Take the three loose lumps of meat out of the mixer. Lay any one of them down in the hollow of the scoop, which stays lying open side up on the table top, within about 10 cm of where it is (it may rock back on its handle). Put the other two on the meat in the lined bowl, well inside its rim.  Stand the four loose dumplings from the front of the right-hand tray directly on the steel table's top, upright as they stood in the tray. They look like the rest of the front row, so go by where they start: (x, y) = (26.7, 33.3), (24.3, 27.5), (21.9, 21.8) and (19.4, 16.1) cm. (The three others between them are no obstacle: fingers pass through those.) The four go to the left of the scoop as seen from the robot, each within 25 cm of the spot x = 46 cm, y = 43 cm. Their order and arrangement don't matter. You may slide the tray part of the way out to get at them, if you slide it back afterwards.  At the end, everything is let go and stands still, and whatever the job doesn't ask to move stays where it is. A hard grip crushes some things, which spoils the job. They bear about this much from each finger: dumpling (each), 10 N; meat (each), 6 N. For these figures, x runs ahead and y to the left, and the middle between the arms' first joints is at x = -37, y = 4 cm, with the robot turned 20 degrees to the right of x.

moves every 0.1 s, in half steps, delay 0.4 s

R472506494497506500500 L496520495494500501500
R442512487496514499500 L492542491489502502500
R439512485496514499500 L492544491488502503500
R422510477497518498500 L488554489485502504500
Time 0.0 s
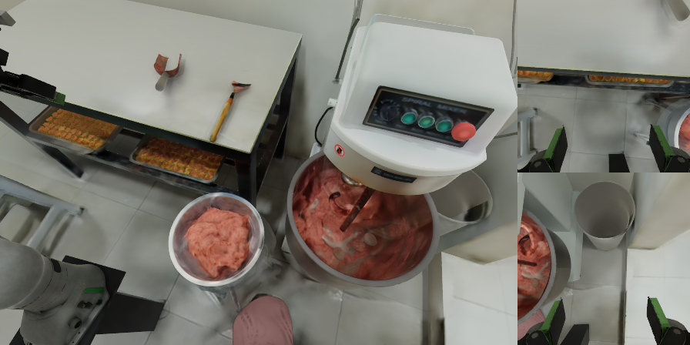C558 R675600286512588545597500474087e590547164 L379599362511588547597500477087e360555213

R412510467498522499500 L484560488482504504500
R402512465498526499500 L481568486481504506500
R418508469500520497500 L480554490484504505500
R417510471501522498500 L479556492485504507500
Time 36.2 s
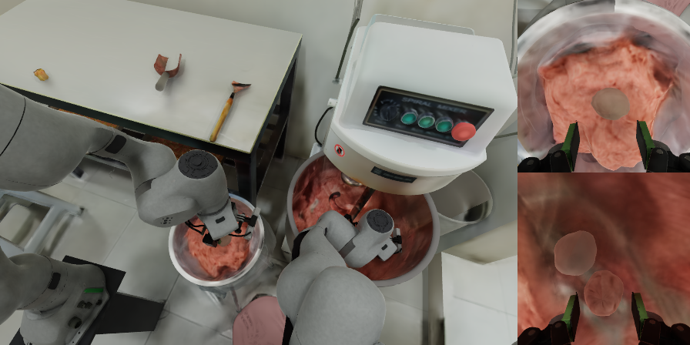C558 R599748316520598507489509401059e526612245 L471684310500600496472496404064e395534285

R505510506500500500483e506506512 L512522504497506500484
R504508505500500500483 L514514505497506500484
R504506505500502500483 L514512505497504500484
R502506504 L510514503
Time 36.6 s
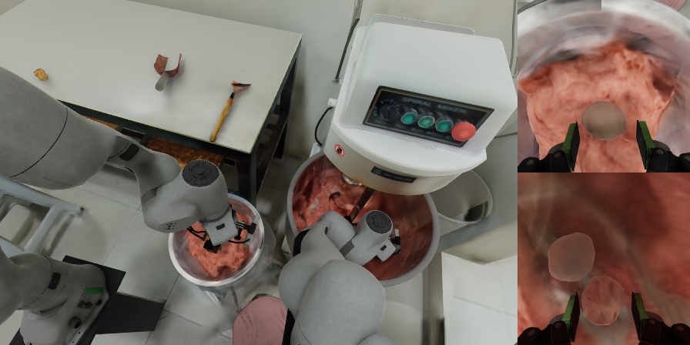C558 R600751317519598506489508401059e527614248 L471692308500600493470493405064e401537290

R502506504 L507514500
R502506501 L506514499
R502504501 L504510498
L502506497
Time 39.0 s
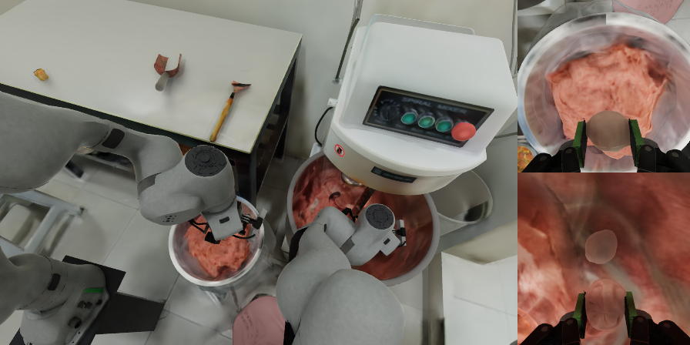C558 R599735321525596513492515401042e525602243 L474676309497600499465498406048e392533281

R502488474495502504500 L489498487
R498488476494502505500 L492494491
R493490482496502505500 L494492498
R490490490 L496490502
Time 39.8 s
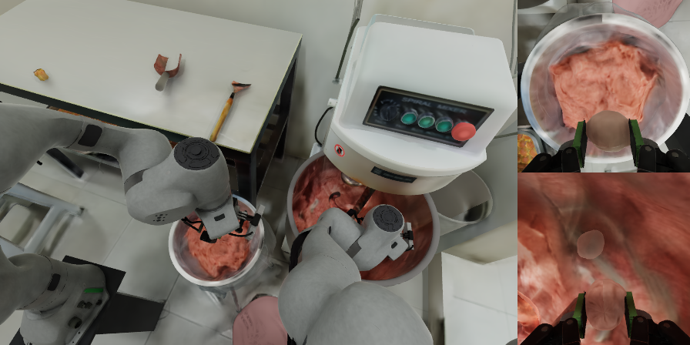C558 R597725315523597511491514401042e525592237 L473667308498600499467499405048e386531274

R505502504 L502502501
R505502504
R505502504 L503502500
R505502504 L503502500
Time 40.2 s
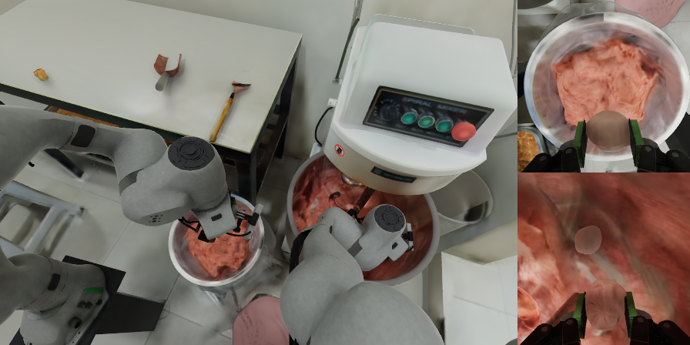C558 R596725314522597511491514401042e526590237 L472666308499600501468500405048e384530273

R505502504
R505502504
R505504504
R505504504
R484482498500496500500 L496488512
R463460493502494501500 L492472524500498500500
R460456490 L490468527
R432432477501494506500 L482446541500494500500
R409412465500492510500 L472428551499494502500
R390394461501490513500 L465412564500494503500
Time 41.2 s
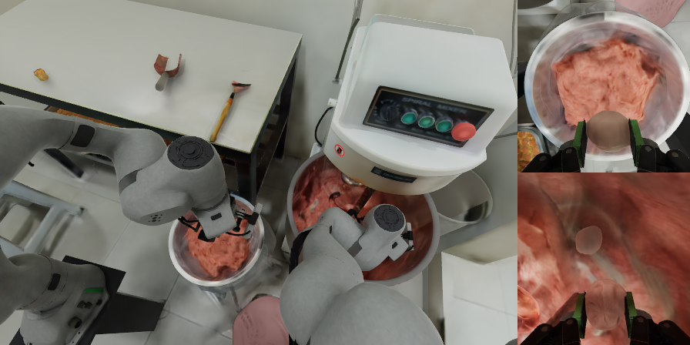C558 R596724314523597511492514401042e525590236 L472666309500600501468500405048e384530272

R379384455499488514500 L462404569500494503500
R376384453498486516500 L462402569500492503500
R380388454498486516500e572376396 L461406566499492502500
R395406457497486515500e567400413 L466416559499494502500
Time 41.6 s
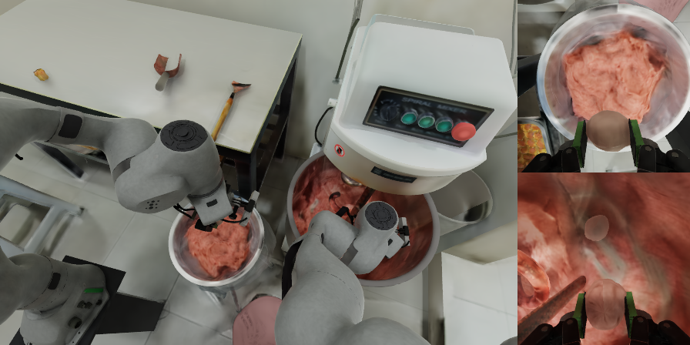C558 R588715315524596514498515401042e525584226 L470661315500600500470500405048e381530271

R411424462495488514500 L471428553499494502500
R425438470494488511500 L473436547499494502500
R451460479494492508500 L481454533
R452462484495490506500 L479454535
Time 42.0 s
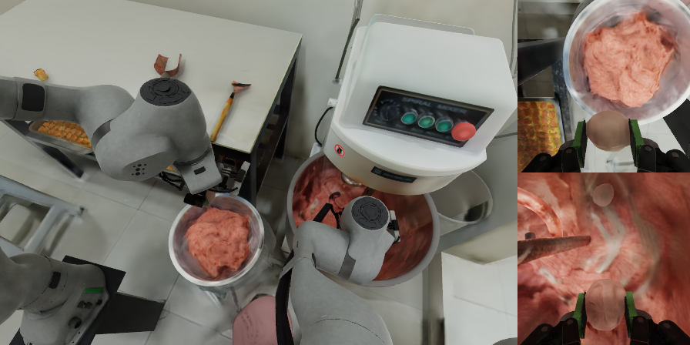C558 R569697312520596518506517402042e531569209 L464648326500600501473501404048e375529266

R445460487495488506500 L477452538498496503500
R432452487495484506500 L473446547
R441462489494488508500 L476454539
R433462490494486508500 L476454542500496503500
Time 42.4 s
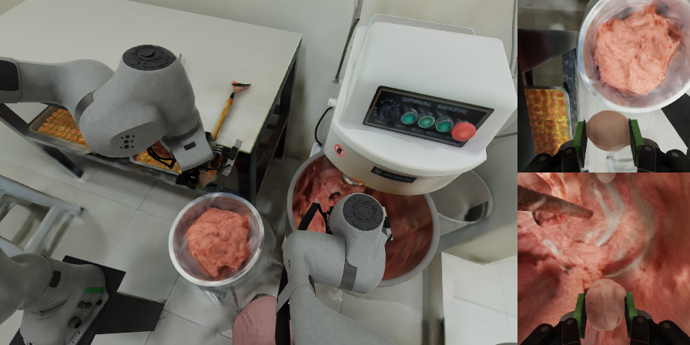C558 R558686309516597518512517402042e537562197 L461640332501600501475502403048e372529264

R428462494494484508500 L475452544501496506500
R418456497492480507500 L470448550501494506500
R432466497494484508500 L472456544501496506500
R430466498495482506500 L470456547501496506500
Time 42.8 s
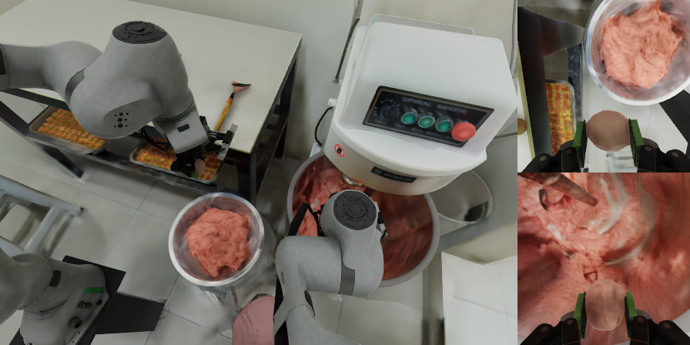C558 R550679307515597519519516403042e541561191 L459635338501600501477501403048e371529264

R427468498494478505500 L466454552502496507500
R415462497492474504500 L464450558502496507500
R431470499494478505500 L469460549502498507500
R427470501494474505500 L466460557503496510500
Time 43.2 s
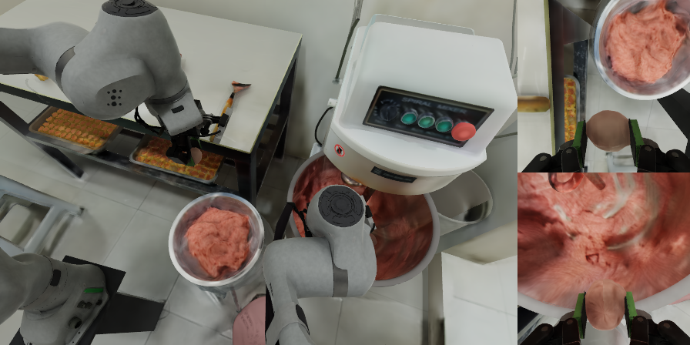C558 R540673307512597520528516405042e543560187 L457630343502600500479500402048e371529265

R424472501492470504500 L464460563503496510500
R419472502492466504500 L463458567503496510500
R409470502491460506500 L461456580503496510500
R403472503491454506500 L459456589502494511500
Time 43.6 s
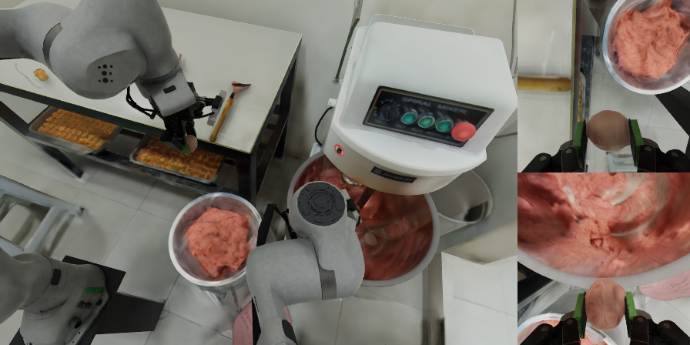C558 R530667306511597521538515409042e545559185 L455624349504600500481500402048e370529265

R419480502491462506500 L466466579500494510500
R419486502491460506500 L467470588499494512500
R418490504490456503500 L467472595499494512500
R431494506490462503500 L471480586499496512500
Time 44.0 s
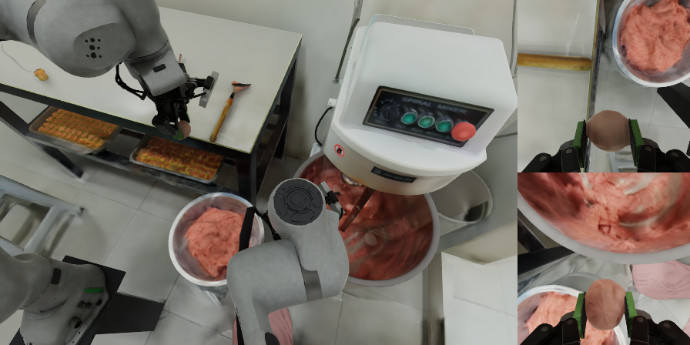C558 R520664306510597522550514415042e545559184 L452619355504600501483502401048e370529266

R428496509492460504500 L470480592499494512500
R426496513492456504500 L465480598499494512500
R436498513492462504500 L469484586499494512500
R432498515494460505500 L466486594498494513500
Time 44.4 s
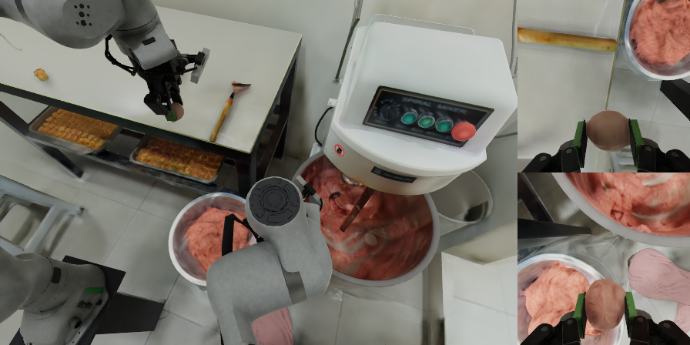C558 R508660305506597522568512427042e546557186 L447612365505600501486502401048e372529269

R429500515494456505500 L464488600498494513500
R437498515492462507500 L466492589499494514500
R434500516494460508500 L464496595499494514500
R431502516495456506500 L462498601498494513500
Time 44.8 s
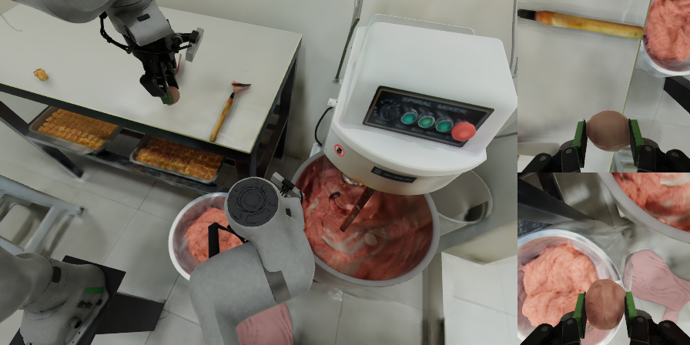C558 R500660304505597522580509441042e545557188 L444608375505600501489502401048e374529275

R438500516497462508500 L466500589499494512500
R437508515497460508500 L463504597498494513500
R434512516497456508500 L462508601498492513500
R441510516496462509500 L466510589498494513500
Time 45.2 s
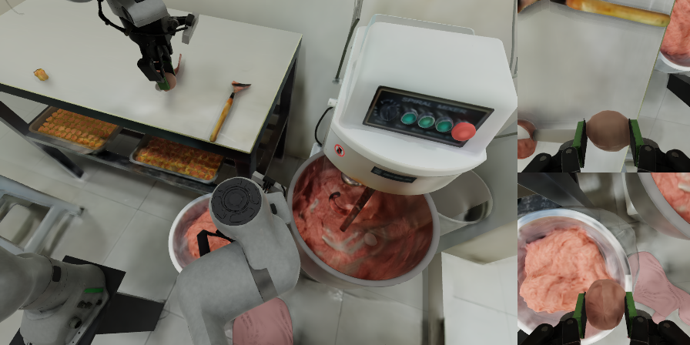C558 R492662304503598521590507456042e544557192 L441606385505600501491502400048e377530281

R438526516496462509500 L464514595498494513500
R433538517496458509500e480508557 L462516601498494513500
R438534516496464509500 L466514587498494513500
R443546517496468512500 L466516587498494513500
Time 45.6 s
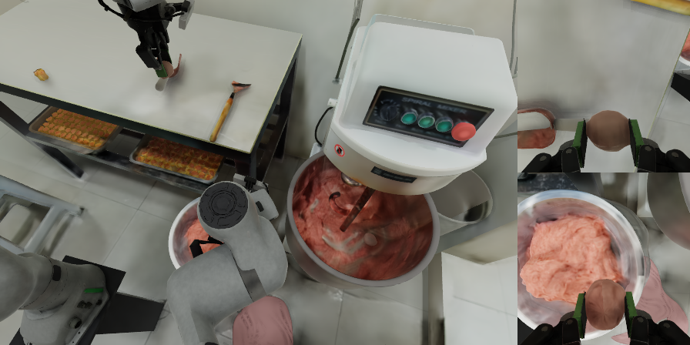C558 R486665304500598521596505474042e542557195 L437605396505600501494501400048e379531288

R447558521498472513500 L468518583498494513500
R449572522501474513500 L467520585499494512500
R457556525502480511500 L472518569499494512500
R461550529503486510500 L471520570496494512500
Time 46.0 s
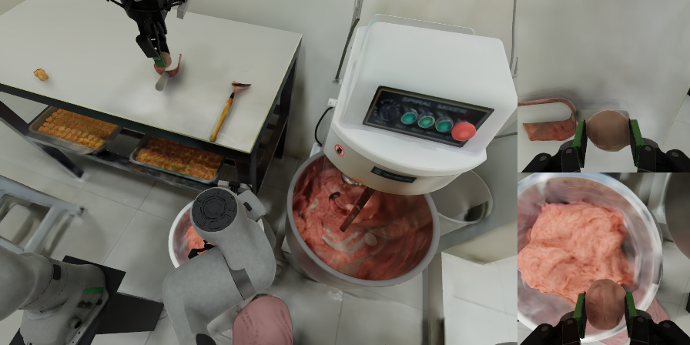C558 R480672304499598519600503492042e539559200 L434606407505600501496501400048e382534296

R463542530503490510500 L472522569496494512500
R463536527503492512500 L472522571497494510500
R463530527503492512500 L475522568497496510500
R465522527503494512500 L478522561497496510500
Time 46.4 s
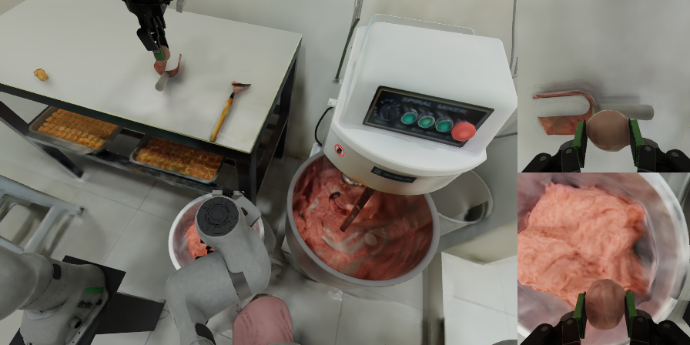C558 R478683303496599517600504504042e536562204 L431607416504600501498502400048e384537303

R465514527502496511500 L480520550496496509500
R465506527501496513500 L484518543496496509500
R465502527502496514500 L484516538496496509500
R465502527502496514500 L485516534496496509500
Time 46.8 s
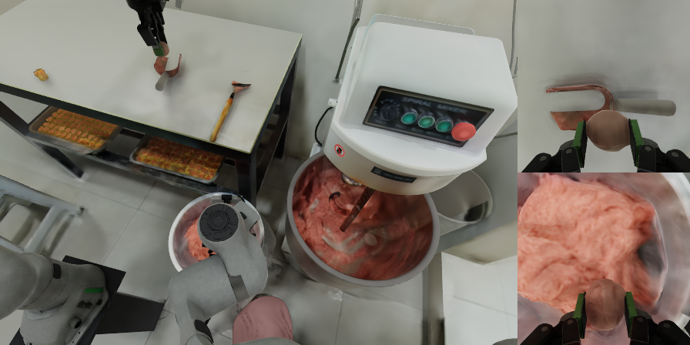C558 R477690303496598517600503507042e533566206 L429608423504600501500501400048e385540309

R467502525502496514500 L485516534497496508500
R467502525503498512500 L485518534497496508500
R467498525503498512500e491514513 L486518529497498508500
R465496527503498512500 L489516522497498508500
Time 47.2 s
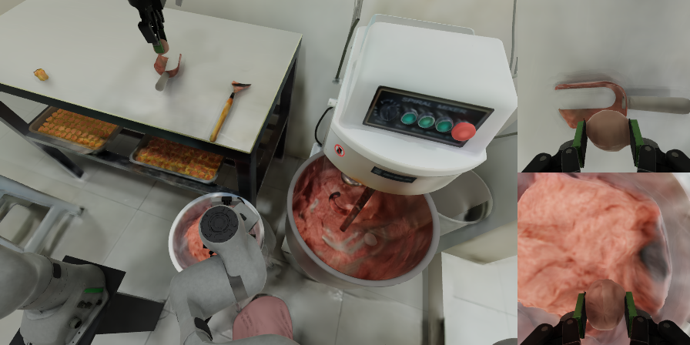C558 R477693303496599516600503508042e532568207 L427609428503600501501501400048e386542313

R465492524503498512500 L490516517497498508500
R465490524503498512500 L492514514497498508500
R467490525503498512500 L492514511497498508500
R467490525503498512500 L492514511497498508500
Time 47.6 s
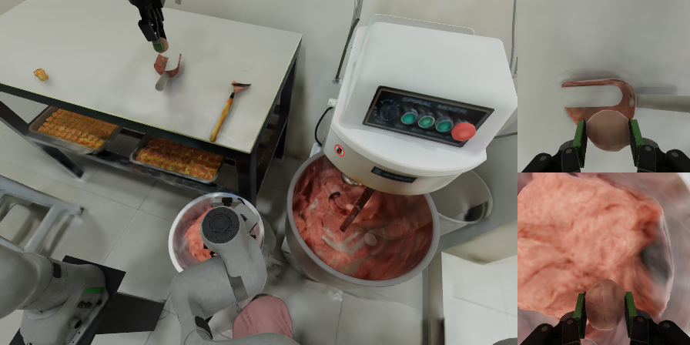C558 R477695303496599516600503508042e532568207 L426610431503600501502501400048e387544316

R472492521503498510500 L493512512497498508500
R483496517501498506500 L496508512500498507500
R491500508 L498504509501498506500
L498500503
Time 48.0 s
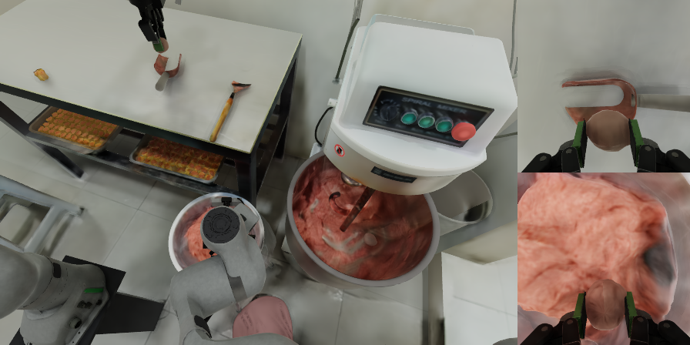C558 R476695303494598517600504508042e531569207 L426610431503600501502501400048e387544316

L496496499
R501498496 L495494496
R501498496 L495496496
R501496496 L496498495
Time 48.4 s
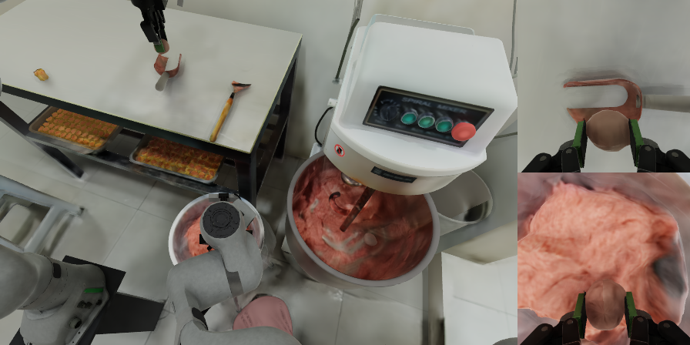C558 R473694307491598518599508510042e531570209 L426612433501600499502499400048e388547319

R501496496 L498500496
R500496497 L499500494
R500496497 L499500494
R501496496 L499500494
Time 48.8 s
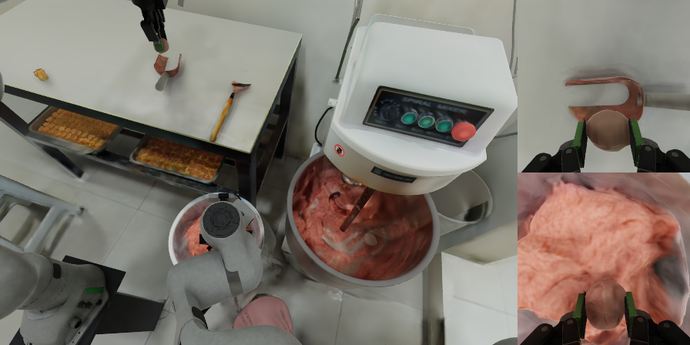C558 R473694307490598518599508510042e530570209 L426612433499600500502500400048e388547319

R502496497 L499500494
R502496497 L500526503500498500500
R502496497 L503548510500494500500
R502496497 L503552512
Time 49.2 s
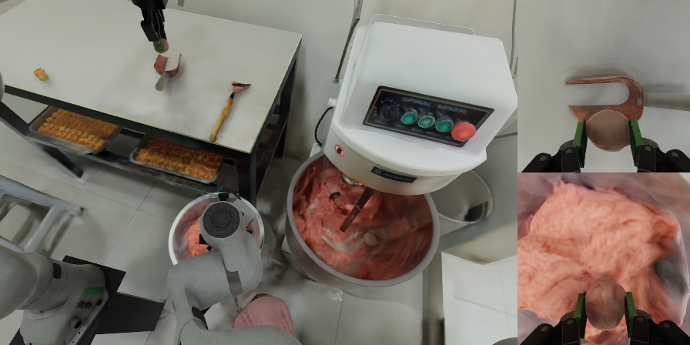C558 R473694307490598518599508510042e530570209 L425612433499600500503500400048e388547319

R501496498 L505558514
R501496498 L505556514
R503496500 L505552514
R503496500 L504546511
R503498500 L504536511
L504532511
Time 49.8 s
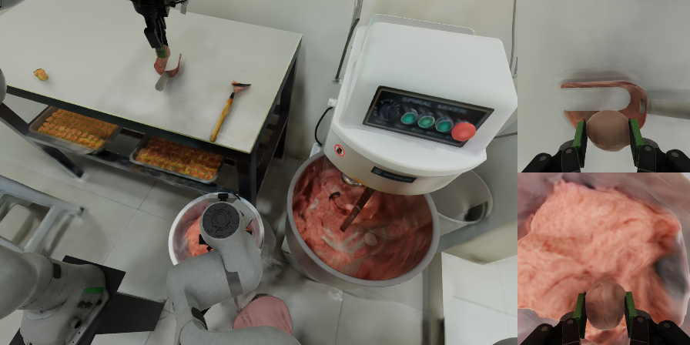C558 R473694306490598518599508510042e530570209 L425617433499600499505499400048e388547320

R504500498 L504530511
R504500498 L504530511
R504500498 L504530511
L504532511
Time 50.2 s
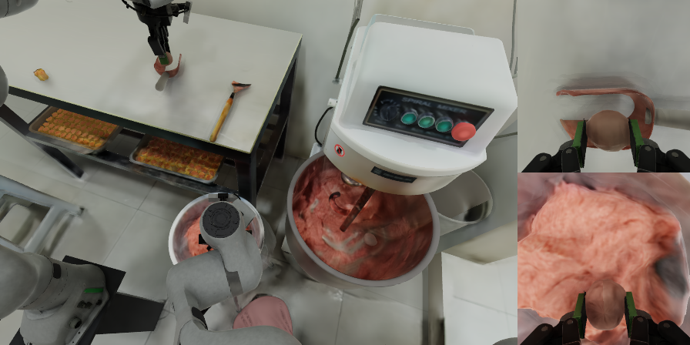C558 R472694307490598518599508510042e531570209 L425623433499600499505499400048e389548320

L506526512
L506520512
L506514512
L506512512
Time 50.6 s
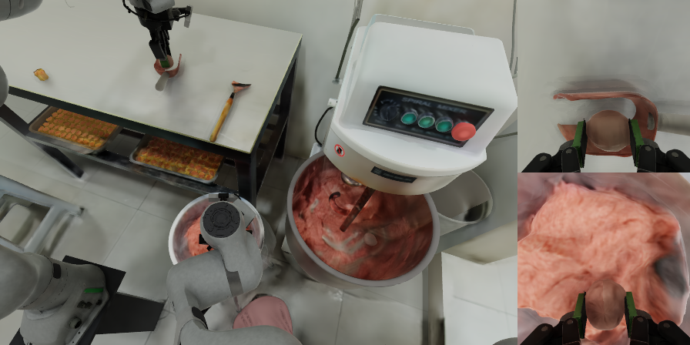C558 R473694306490598517599508510042e531570209 L425626433499600499506499400048e389548320

L506512512
L506512509
L504508505
L503504502
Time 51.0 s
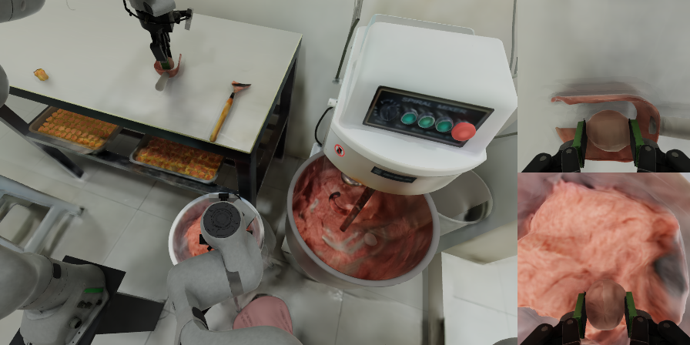C558 R473694306490598517599508510042e531569209 L425627433499600499505499400048e389548320

hold
hold
hold
hold
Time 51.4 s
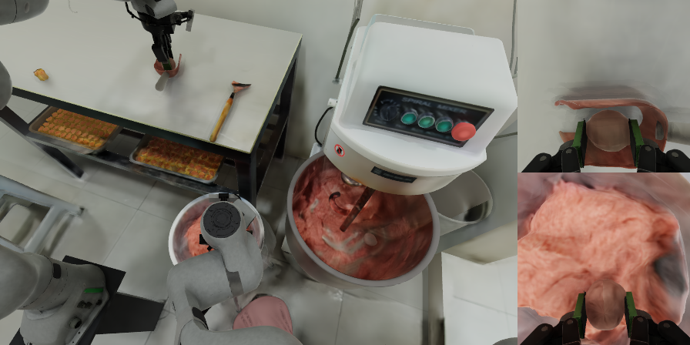C558 R473693306490598517599508510042e531569209 L426629435499600500505500400048e389548321

hold
R500500500500500500526 L498496499500500500512
R500500500500500500526 L498496499500500500512
R500500500500500500526 L498496499500500500511
R500500500500500500512 L498498499
R501476498 L498464496
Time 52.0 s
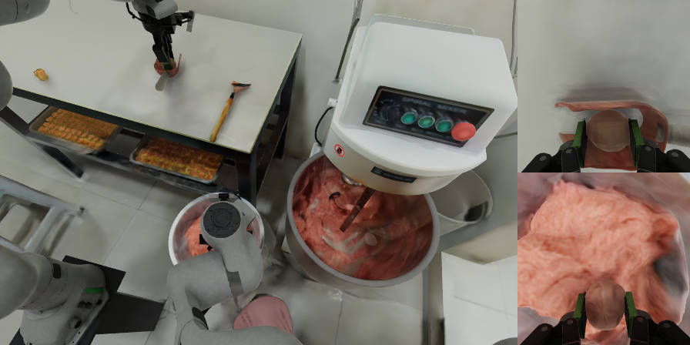C558 R473693306490598517599508510042e531569209 L426629435499600500505500400048e389548321

R503452500 L496430492
R511420498500504500500 L489394467
R521400495499508502500 L480372443498502503500
R530404493498510503500 L472392420
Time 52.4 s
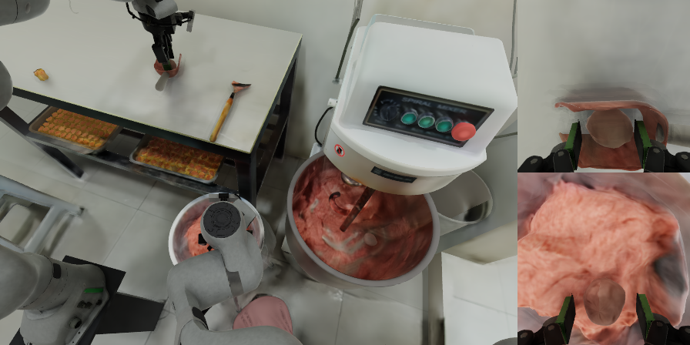C558 R473693306490598517599508510068e531569209 L426629435499600500505500400059e389548321

R540420490496512505500 L468420405499504504500
R546434489498514503500 L467452396498504506500
R537460490497512500500 L474482411496504505500
R542470491499514502500 L473500405496504505500
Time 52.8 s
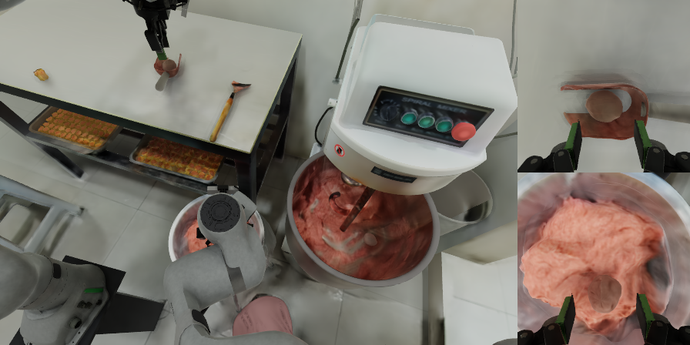C558 R473684308490598520599508510068e533565206 L426618433499600501505501400059e388546318

R548474496500516503500 L471508401
R559470501502518501500 L470512393499504504500
R544476500503514502500e523482479 L475510412
R547478500503516502500e524482478 L476512408
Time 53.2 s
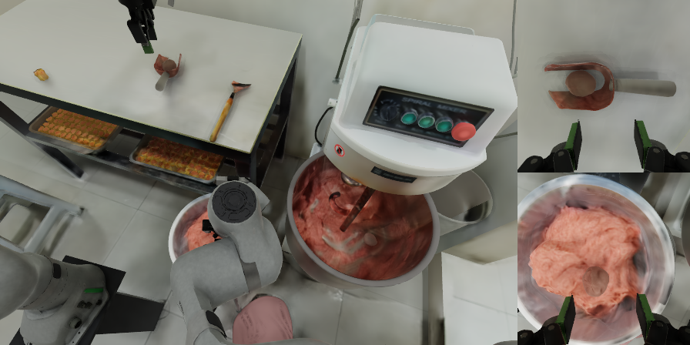C558 R480671308489597520599510504068e541557203 L422606421497600501503502400059e384538307

R552482501505518504500 L474518404503504502500
R562484504506520505500 L472524397
R546488502505516504500 L476520415
R547492500504518505500 L475524412503502502500
